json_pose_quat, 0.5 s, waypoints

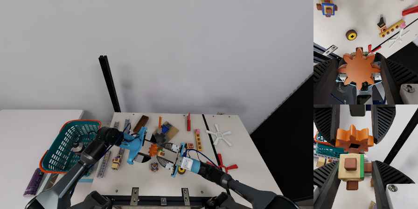R 197 0 222, 37 93 0, 84 -34 42, 43. L 194 46 254, 15 -63 -76, 82 -35 46, 60. Camera -87 36 853, 70 -2 -71, 1 -100 3
{"right": {"position": [0.197, 0.000, 0.222], "rotation": [0.260, -0.487, -0.513, -0.658], "gripper": 0.043}, "left": {"position": [0.194, 0.046, 0.254], "rotation": [0.333, 0.817, 0.462, -0.094], "gripper": 0.060}}

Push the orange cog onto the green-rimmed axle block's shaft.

{"right": {"position": [0.197, 0.000, 0.220], "rotation": [0.259, -0.488, -0.515, -0.655], "gripper": 0.000}, "left": {"position": [0.192, 0.044, 0.252], "rotation": [0.325, 0.805, 0.485, -0.104], "gripper": 0.019}}
